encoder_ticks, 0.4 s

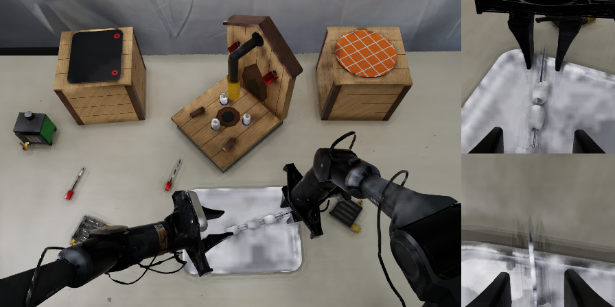R joints 22 110 -57 26 46 77, 269 -121 28, -9 25 -97, -96 -28 2, 31. L joints -33 86 -24 59 -35 -34, 215 29 113, 31 -79 -53, -93 -36 -1, 38. Camera 4 6 852, 45 0 -89, 0 -100 -1
2304,3297,1403,2341,2572,2929,31,1673,3023,1781,2718,1646,1666,38

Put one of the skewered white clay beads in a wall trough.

2307,3306,1408,2346,2557,2914,0,1675,3031,1788,2713,1636,1671,39
